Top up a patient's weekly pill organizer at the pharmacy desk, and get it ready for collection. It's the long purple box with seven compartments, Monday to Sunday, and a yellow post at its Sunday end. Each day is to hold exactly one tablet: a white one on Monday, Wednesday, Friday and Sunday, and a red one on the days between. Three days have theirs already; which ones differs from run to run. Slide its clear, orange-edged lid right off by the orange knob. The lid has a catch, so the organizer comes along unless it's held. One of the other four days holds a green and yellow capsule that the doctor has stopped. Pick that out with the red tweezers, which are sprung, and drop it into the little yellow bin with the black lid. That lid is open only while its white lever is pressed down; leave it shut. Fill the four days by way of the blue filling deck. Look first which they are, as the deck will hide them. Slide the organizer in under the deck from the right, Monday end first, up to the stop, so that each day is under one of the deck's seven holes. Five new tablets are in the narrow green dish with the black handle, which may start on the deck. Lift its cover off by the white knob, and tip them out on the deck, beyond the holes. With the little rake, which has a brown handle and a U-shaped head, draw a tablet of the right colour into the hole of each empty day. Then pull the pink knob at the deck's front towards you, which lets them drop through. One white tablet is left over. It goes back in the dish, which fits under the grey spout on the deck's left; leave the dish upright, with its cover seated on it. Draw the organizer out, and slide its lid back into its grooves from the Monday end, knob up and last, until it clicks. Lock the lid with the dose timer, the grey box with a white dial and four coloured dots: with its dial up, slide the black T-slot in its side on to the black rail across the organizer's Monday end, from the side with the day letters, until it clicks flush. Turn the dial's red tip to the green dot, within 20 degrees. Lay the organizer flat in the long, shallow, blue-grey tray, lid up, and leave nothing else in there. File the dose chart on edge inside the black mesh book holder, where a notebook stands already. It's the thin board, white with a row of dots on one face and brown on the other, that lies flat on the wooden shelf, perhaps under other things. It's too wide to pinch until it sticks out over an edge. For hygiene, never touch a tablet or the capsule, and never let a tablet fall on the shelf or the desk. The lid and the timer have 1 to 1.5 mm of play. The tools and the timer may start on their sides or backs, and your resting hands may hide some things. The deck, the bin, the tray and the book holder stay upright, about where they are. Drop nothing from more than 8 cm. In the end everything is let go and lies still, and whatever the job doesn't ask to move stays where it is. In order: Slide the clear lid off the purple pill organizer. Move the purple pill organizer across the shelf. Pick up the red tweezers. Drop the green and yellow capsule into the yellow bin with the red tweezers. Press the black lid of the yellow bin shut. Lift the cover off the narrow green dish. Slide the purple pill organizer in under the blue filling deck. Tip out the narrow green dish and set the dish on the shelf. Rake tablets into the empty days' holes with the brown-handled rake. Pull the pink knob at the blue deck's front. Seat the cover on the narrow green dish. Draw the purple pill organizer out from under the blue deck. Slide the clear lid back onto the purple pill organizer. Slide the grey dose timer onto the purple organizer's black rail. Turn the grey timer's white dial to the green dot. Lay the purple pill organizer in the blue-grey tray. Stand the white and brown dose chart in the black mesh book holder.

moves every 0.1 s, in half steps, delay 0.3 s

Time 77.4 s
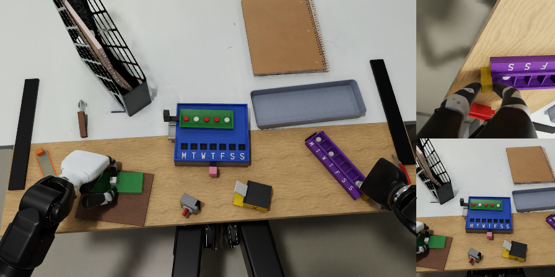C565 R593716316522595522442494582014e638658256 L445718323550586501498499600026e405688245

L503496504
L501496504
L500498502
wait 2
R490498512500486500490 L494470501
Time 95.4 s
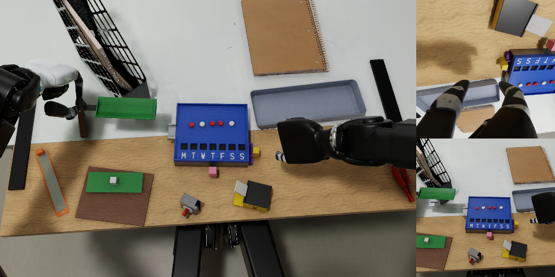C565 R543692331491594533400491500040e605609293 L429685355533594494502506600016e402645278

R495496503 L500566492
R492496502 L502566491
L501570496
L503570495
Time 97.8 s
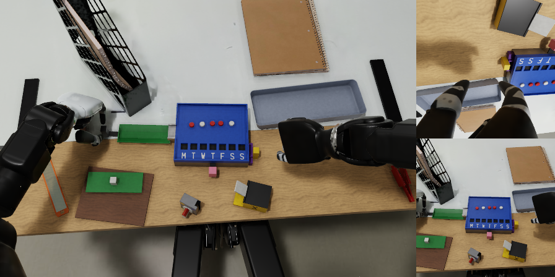C565 R544692331492594534400492500039e604608293 L435714355534594494500506600029e408660277

hold
hold
L501494506
L501494504
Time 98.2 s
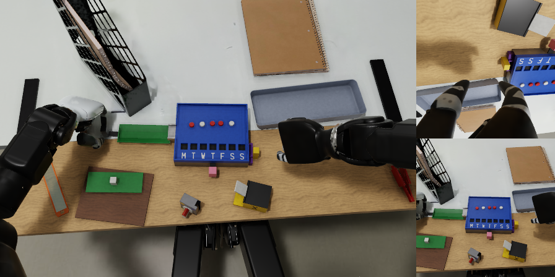C565 R544692331492594534400492500039e604608293 L435717354533594492500508600029e408661277

hold
hold
hold
hold
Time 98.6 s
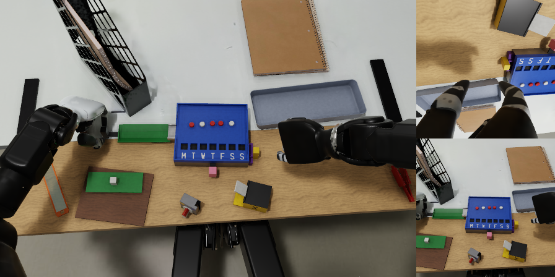C565 R544692331492594534400492500039e604608293 L435716354533594492500508600029e408660277

hold
L496472501
L492444502500502500500
L485448507507514507500
L482466510513522512500
L481490508515528515500
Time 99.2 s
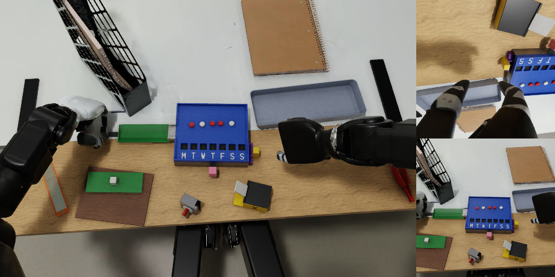C565 R544692331492594534400492500039e604608293 L435714354534594492501508600029e407659277

L482502504516532517500
L484506501514532518500
L482506502512530518500
L484506501514530518500
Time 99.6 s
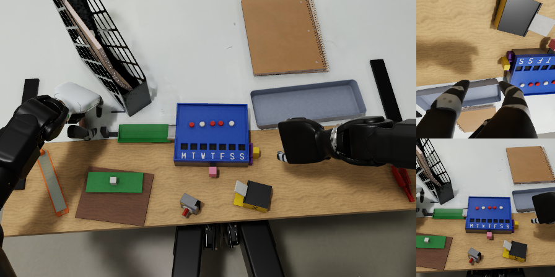C565 R544692331492594534400492500039e604608293 L433707356526597497517499599030e405655277

L482506502514530518500e487472498
L482506502514532518500e488466500
L478502502514532520500
L479498506514530518500
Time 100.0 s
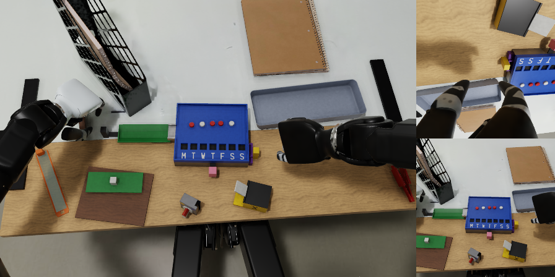C565 R544692331492594534400492500039e604608293 L431708357515599504539491592030e403653276

L481502506514530518500
L482504504514530518500e497472505
L484506499514530518500e497468505
L476500505515530521500
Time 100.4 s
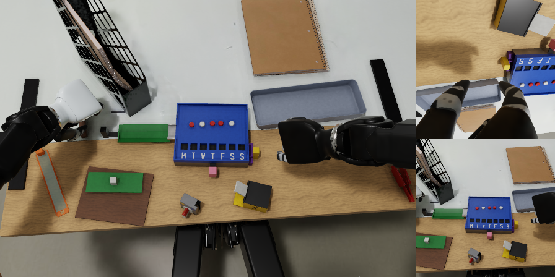C565 R544692331492594534400492500039e604608293 L429708359505599514560486579030e401649276

L480496510516528519500
L482498510516528517500
L483502508516530517500e506484509
L485504505516530517500e506484511
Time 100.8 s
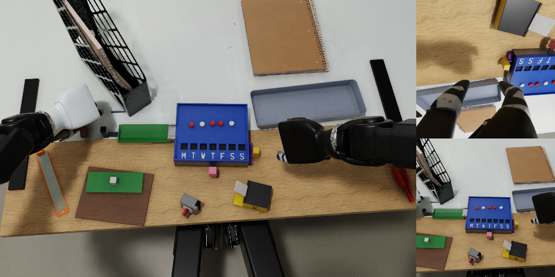C565 R544692331492594534400492500039e604608293 L426709359497597524578487561030e401645276

L485504507514530520500
L487502509516530517500
L486502509516530517500
L493512504509520513500
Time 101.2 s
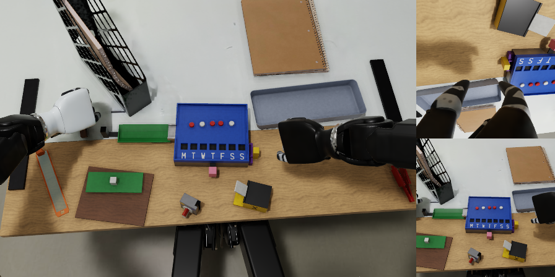C565 R544692331492594534400492500039e604608293 L424709360493593537591490541030e401643277

L495520503504510507500
L500522502503508504500
L500524500503506504500
L498526498501506506500
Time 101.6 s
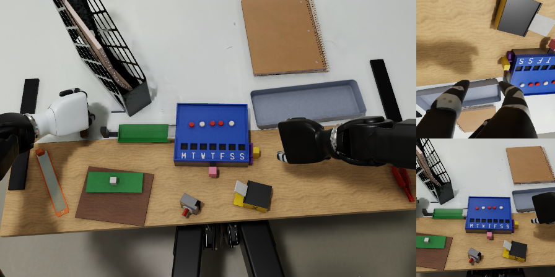C565 R544692331492594534400492500039e604608293 L421709362492588547597496525030e402643278

L498522498501506504500
L502514498
L502510498
L502508498
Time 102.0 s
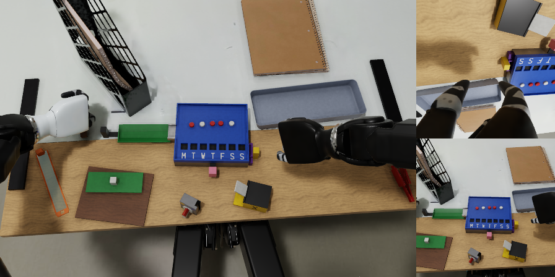C565 R544692331492594534400492500039e604608293 L420711363492586550598497520030e404646279

L502508498
L502508498
L502506500
hold
hold
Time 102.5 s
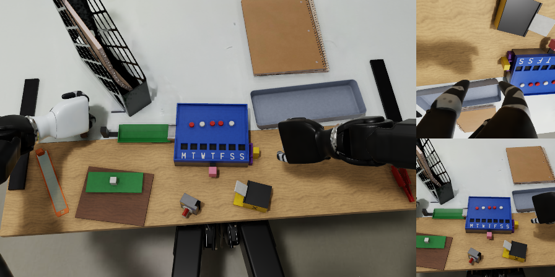C565 R544692331492594534400492500039e604608293 L420712362492586550598498519030e405647280

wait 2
L498510502500500500496
L498520502
L500524502
L504516501
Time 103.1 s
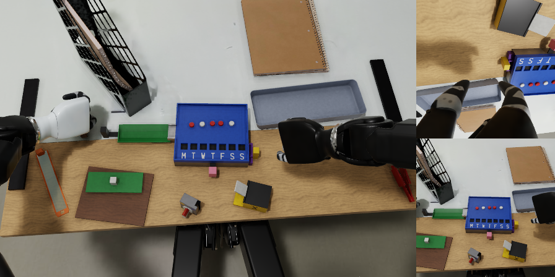C565 R544692331492594534400492500039e604608293 L420713363492586550598498519030e405647280

L502512502
L503512504
L500516502
L502518502
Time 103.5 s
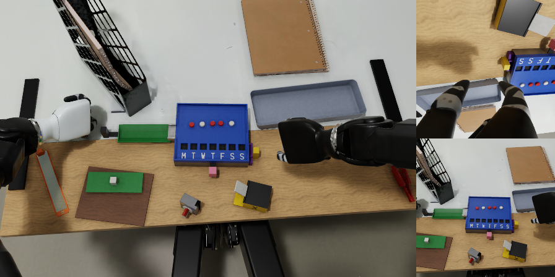C565 R544692331492594534400492500039e604608293 L420716363492586550598498519030e407650281

L502514502
L504506501498500500493
L504502501500500500493
L502498502500500500487
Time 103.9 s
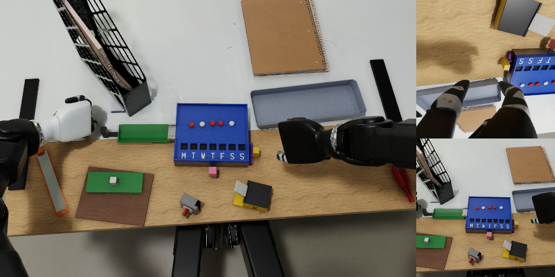C565 R544692331492594534400492500039e604608293 L420719364492586550598499519030e409653282

L500498502500498500487
L500498502500498500491
L500498500500500500493
L500498500500500500495
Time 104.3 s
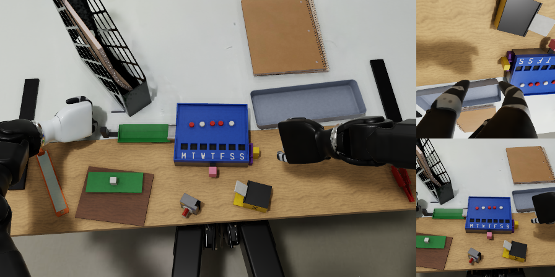C565 R544692331492594534400492500039e604608293 L420720364491586550598499519016e410654282

L500500500500500500495
hold
hold
hold
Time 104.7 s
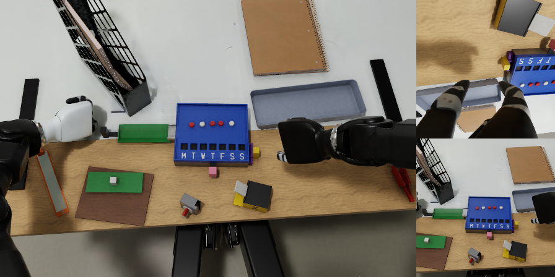C565 R544692331492594534400492500039e604608293 L420720364491586550598499520015e409653282

hold
L502472487500500500490
L503444475
L520426459496504499490
L533418452494506499490
L556422446494508499490
L566426444494508499490
L566440456493508497490
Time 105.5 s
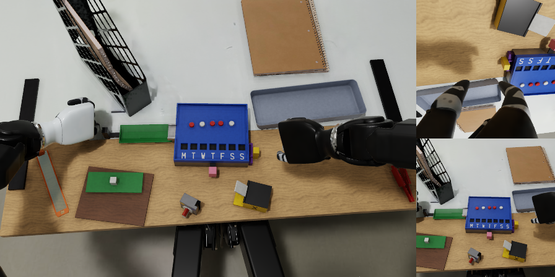C565 R544692331492594534400492500039e604608293 L424712357492588547598499518015e402644277

L563452471493508497490
L559462480494506499490
L564470485496506499490e518464519
L572476491496506499490e526466527
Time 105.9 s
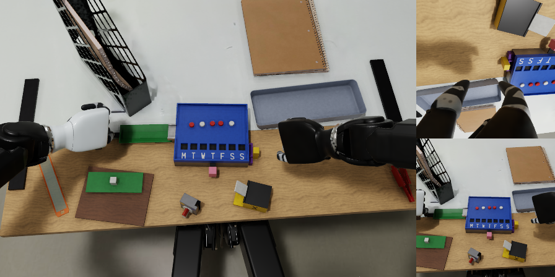C565 R544692331492594534400492500039e604608293 L437701347495591541599499513015e396632273

L574480495496508501490
L559484498500508500490
L557492499498506500490
L566496501496504499490e540478535
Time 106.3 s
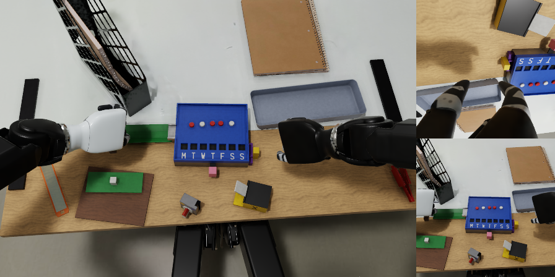C565 R544692331492594534400492500039e604608293 L448697344497593537599499511015e398627276

L582494502496506499490e552474542
L560490504498508502490
L559492508498506500490
L567500509496504499490
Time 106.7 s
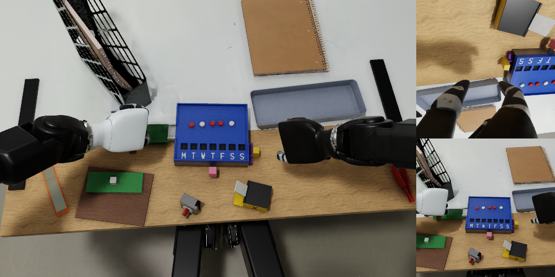C565 R544692331492594534400492500039e604608293 L459696343498594534600499508014e404625281

L578504511496506499490
L557500507e549484529
L553504511e553484530
L563506518498504502490
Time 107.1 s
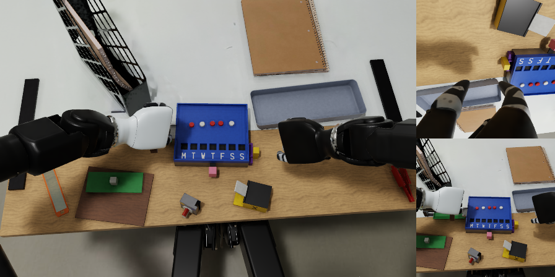C565 R544692331492594534400492500039e604608293 L472696343500595532600499505014e412623287

L576506521
L558506513
L553508511498504500490
L556510513e560500522
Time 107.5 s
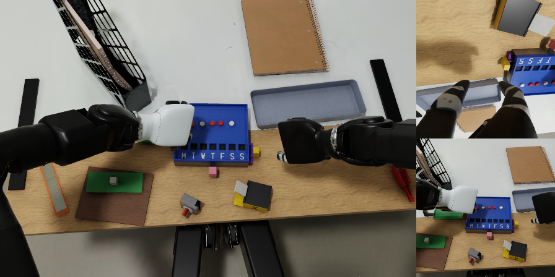C565 R544692331492594534400492500039e604608293 L482697346500595530600499503014e421622293

L554510515498502498490e562498522
L553506510
L541504512
L524502507
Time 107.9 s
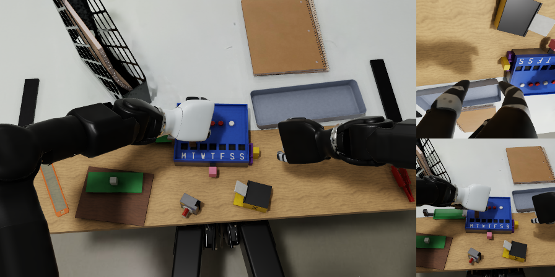C565 R544692331492594534400492500039e604608293 L492699348500596528600499502014e431624297

L517508505
L513512505e526498507
L513514503e528498507
L511516502498502502490
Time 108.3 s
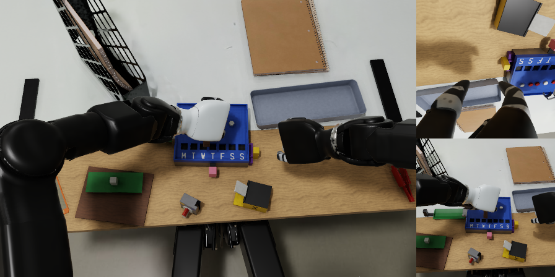C565 R544692331492594534400492500039e604608293 L499700349501596528600499500014e438624299

L513508505
L513508505
L511512502
L506508501
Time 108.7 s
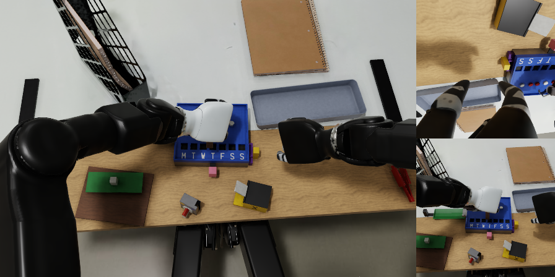C565 R544692331492594534400492500039e604608293 L501703350501596527600499501014e441625300

L504508497
L502504498
hold
hold
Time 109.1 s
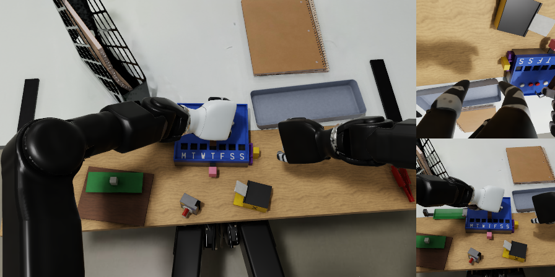C565 R544692331492594534400492500039e604608293 L502704351501596528600499500014e443626300

L500516498500502498490
L497528496501506496490
L495530497
L497524496
L501510485
L500502471
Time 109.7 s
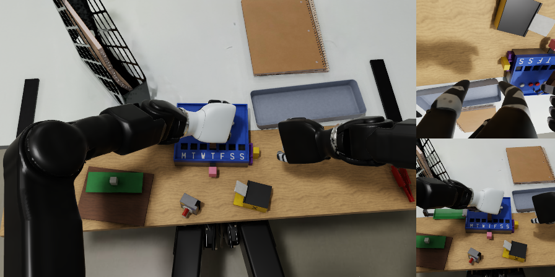C565 R544692331492594534400492500039e604608293 L502707351503596528600497498014e443628300

L498500462
L498500460
L496500462
L498500462
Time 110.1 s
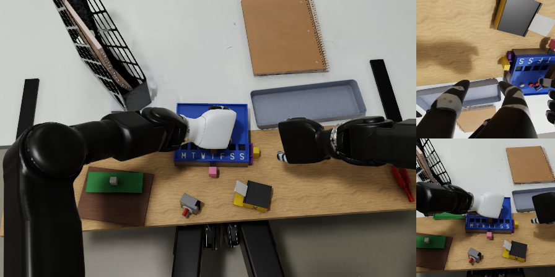C565 R544692331492594534400492500039e604608293 L503708347504596529600496498014e442629300

L498500462
L498498462
L496498462
L496500462
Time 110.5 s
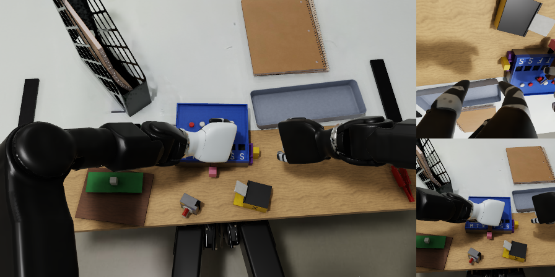C565 R544692331492594534400492500039e604608293 L503709340504596528600497498014e439627299

L494500473
L494500483
L494484493
L495468497
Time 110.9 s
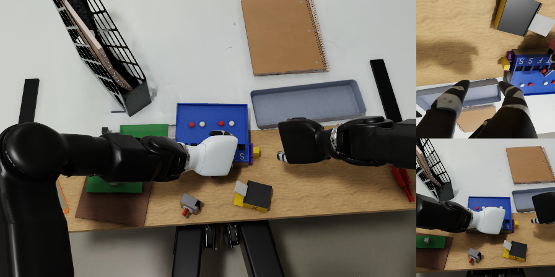C565 R544692331492594534400492500039e604608293 L503709333504596528600496498014e436626299

L504472530502490502490
L514484560502484502490
L518494568504484501490e528518508
L520496539502492500490e520518506
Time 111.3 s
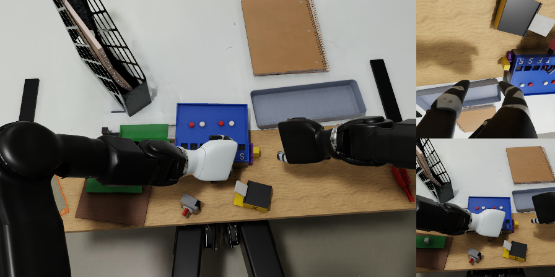C565 R544692331492594534400492500039e604608293 L503707330504596527600497498014e436625298

L516500529500492500490
L508506529498492500490
L510500531502492500490
L511500524
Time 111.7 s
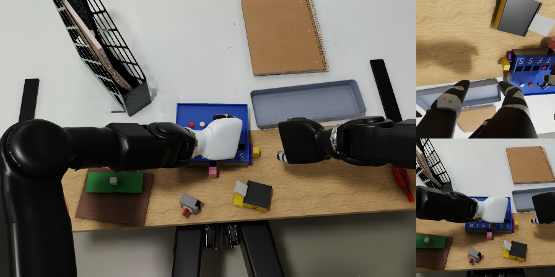C565 R544692331492594534400492500039e604608293 L505704341501596529600497507014e440625299

L510500518500496500490
L508500517
L509500514500496500490
L509500514
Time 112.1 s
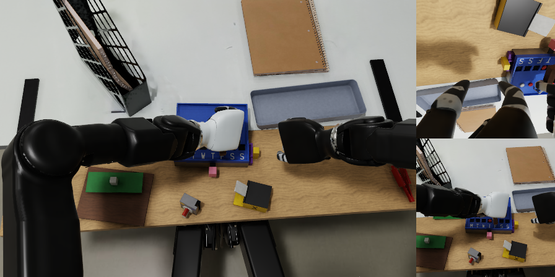C565 R544692331492594534400492500039e604608293 L506705346499596529599498512014e443627300

L509500513500496498490
L504500511
L503500505
hold
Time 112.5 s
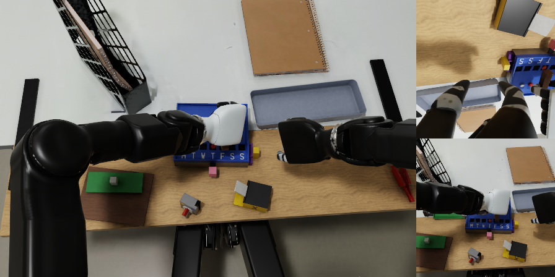C565 R544692331492594534400492500039e604608293 L508705349498596529599498514014e445628301

hold
hold
hold
hold
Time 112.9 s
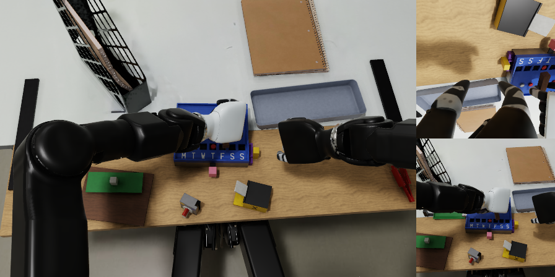C565 R544692331492594534400492500039e604608293 L508705351498596529599497515014e446629301

hold
L500510500494500499490
L500520502487500498490
L499520504492500500490
L499516504
L503508485
L506500470
L515498462
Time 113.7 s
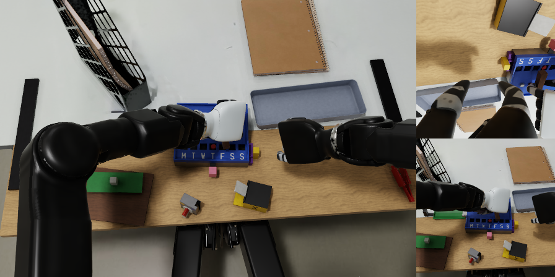C565 R544692331492594534400492500039e604608293 L508707351499597523599497515014e447630301

L521498461
L521500463
L523498463
L521498463
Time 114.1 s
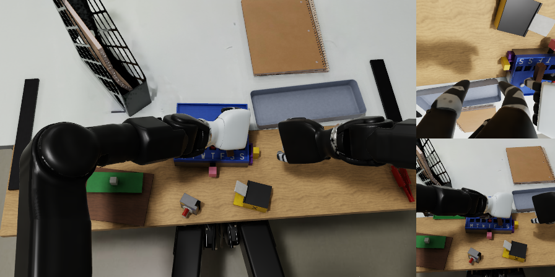C565 R544692331492594534400492500039e604608293 L511708346499597523599497515014e447630301

L521500463
L512500461
L506500458
L500500469
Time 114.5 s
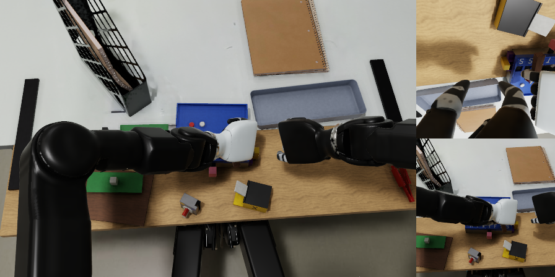C565 R544692331492594534400492500039e604608293 L514708339499597523599497516014e447630301

L496500482
L494484493
L493468497
L490474531500510502490
